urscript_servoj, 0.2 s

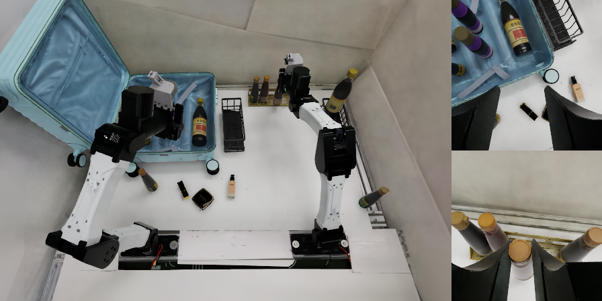R joints 8 126 101 12 0 0, 644 -216 184, 96 14 -24, 14 -99 1, 23. L joints -22 71 94 -57 0 0, 298 188 345, 76 -30 -57, -37 -93 0, 55. Camera -151 26 953, 50 0 -87, -1 -100 -1
servoj([0.1365, 2.1957, 1.7557, 0.2029, -0.0041, -0.0052]) # right
rq_move(192) # right
servoj([-0.3842, 1.2465, 1.6420, -0.9993, 0.0068, -0.0015]) # left
rq_move(109) # left

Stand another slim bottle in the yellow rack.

servoj([0.1367, 2.2313, 1.8117, 0.1837, -0.0070, 0.0003]) # right
rq_move(255) # right
servoj([-0.3710, 1.2112, 1.5933, -0.9865, -0.0151, -0.0083]) # left
